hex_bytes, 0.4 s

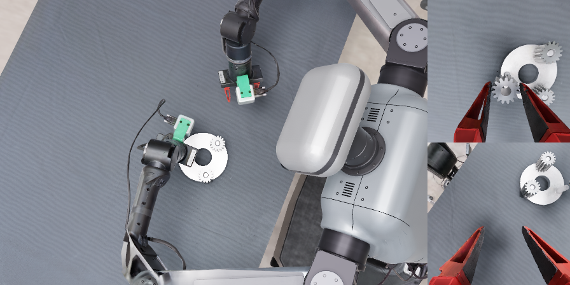R 74 1277 355, 7 88 -47, -99 -1 -17, 59. L -92 1306 212, 11 97 23, 92 -1 -38, 42. Camera 1376, 0 98 17, 100 0 0

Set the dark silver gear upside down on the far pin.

8028038027FD7FE80B4C885284986F8038127F7FFF
